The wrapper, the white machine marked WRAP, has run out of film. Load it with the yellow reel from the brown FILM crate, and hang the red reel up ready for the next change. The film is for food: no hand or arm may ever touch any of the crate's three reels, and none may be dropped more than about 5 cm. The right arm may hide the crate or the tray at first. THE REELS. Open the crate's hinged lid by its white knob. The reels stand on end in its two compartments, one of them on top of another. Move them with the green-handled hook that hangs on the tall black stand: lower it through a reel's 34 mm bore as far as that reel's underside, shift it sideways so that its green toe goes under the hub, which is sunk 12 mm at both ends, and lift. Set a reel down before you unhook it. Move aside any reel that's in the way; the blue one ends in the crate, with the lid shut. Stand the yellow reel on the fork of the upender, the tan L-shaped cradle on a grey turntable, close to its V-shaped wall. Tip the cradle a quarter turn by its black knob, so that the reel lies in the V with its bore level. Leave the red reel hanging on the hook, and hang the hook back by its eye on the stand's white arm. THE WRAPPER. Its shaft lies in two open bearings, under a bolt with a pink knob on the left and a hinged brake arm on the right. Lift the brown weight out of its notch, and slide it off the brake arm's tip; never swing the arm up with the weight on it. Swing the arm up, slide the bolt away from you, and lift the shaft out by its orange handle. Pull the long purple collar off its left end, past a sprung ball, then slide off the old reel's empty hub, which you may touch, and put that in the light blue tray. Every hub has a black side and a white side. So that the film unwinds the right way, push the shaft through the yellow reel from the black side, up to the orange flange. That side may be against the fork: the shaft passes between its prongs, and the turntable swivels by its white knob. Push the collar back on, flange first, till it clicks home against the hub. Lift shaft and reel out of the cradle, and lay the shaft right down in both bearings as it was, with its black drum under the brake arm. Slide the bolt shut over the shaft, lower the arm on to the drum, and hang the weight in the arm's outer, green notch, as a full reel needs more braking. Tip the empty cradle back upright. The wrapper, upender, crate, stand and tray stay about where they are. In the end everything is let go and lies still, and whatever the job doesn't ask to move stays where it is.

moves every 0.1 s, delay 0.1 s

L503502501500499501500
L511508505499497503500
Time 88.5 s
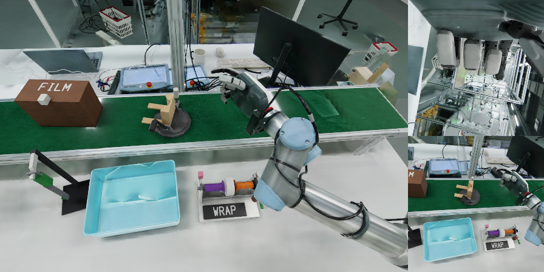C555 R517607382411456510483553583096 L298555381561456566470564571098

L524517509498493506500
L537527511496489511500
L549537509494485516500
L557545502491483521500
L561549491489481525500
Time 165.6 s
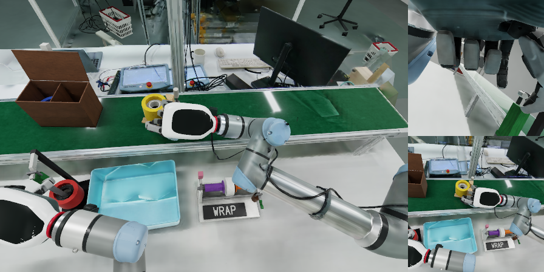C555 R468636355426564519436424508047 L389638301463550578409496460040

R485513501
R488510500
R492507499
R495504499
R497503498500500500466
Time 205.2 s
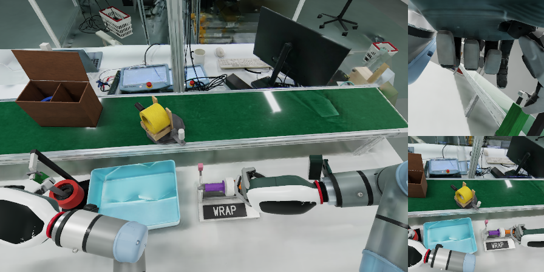C555 R543642311475569568403486479039 L389638301463550578409496460043

R560592475482512483500
R544566480487508488500
R534548485491506491500
R521530490494504494500
R512516494497502497500
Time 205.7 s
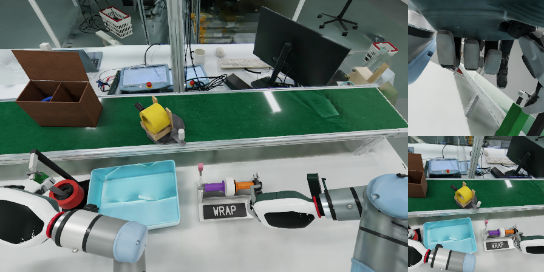C555 R558667306493582557400498491039 L389638301463550578409496460043

R506509496
R503505498
R502503498
hold
hold
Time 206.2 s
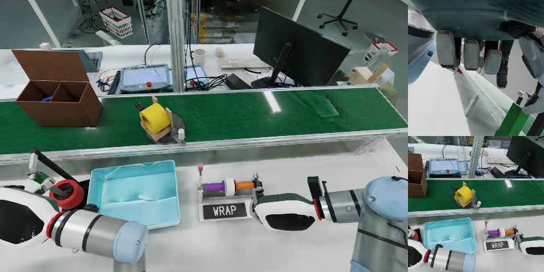C555 R560670304496583556400500492039 L389638301463550578409496460043

hold
hold
R499499501
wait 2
R499504504500500500506
R499509507500500500506
R499514511500500500505
R499517513
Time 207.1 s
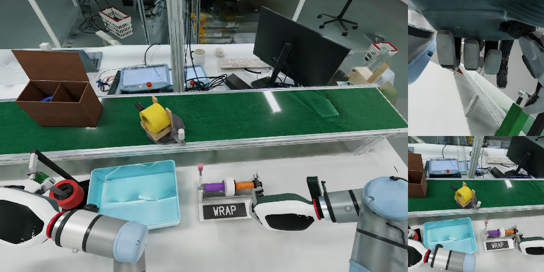C555 R560671305496583556400500492041 L389638301463550578409496460043

R500518513
R500516511
R500513509
R500508506
R500505504
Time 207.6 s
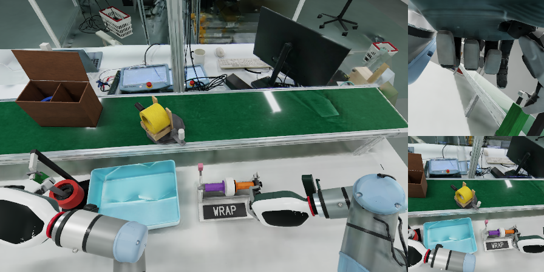C555 R559675308495583556400500492041 L389638301463550578409496460043

R501503502500500500460
R501501501500500500460
R501501501500500500480
R501501500500500500482
R501501500500500500482
